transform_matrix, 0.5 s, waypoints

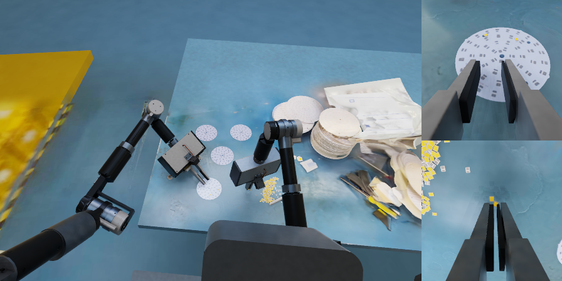R 495 -59 32, 0 7 -100, -48 88 6, 2. L 517 96 17, -48 -69 -54, -82 57 0, 16. Camera -5 49 883, 63 3 -78, 8 -100 2
right matrix: -0.878 -0.480 -0.003 0.495 -0.479 0.875 0.069 -0.059 -0.030 0.062 -0.998 0.032; gripper: 0.002
left matrix: -0.309 -0.822 -0.479 0.517 -0.439 0.570 -0.695 0.096 0.844 -0.005 -0.537 0.017; gripper: 0.016

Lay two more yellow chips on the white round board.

right matrix: -0.661 -0.750 -0.009 0.491 -0.750 0.661 0.031 0.023 -0.017 0.028 -0.999 0.033; gripper: 0.000
left matrix: -0.310 -0.823 -0.476 0.517 -0.447 0.568 -0.691 0.098 0.839 -0.002 -0.544 0.015
